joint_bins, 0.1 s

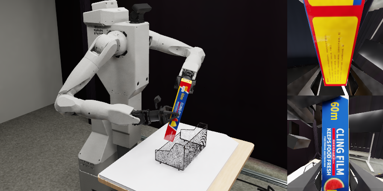R joints 23 -44 -2 114 -41 16 3, 535 -337 282, 93 30 22, 30 -95 0, 51. L joints 74 16 -91 -93 -93 6 3, 560 -328 417, 30 -96 0, 93 29 -21, 55. Torso joints -380. Base. Camera 1044 -1599 871, -46 82 -34, 87 49 0

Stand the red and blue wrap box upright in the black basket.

120 137 137 117 134 145 133 28 127 131 126 126 112 129 130 251 128 128 128 128
